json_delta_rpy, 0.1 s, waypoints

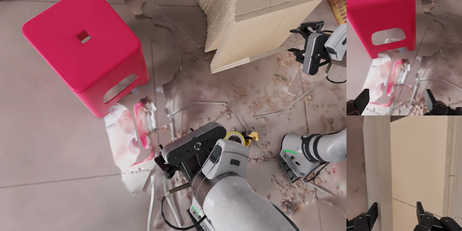R 460 -246 310, 58 -7 -81, 80 -10 59, 64. L 350 319 402, 48 0 -88, -1 -100 0, 89. Camera 403 399 921, 1 -19 -98, -45 -88 17

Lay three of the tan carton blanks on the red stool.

{"right": {"position": {"x": -11.3, "y": -2.4, "z": 3.1}, "rotation": {"roll": -0.1, "pitch": 0.9, "yaw": -0.1}}}
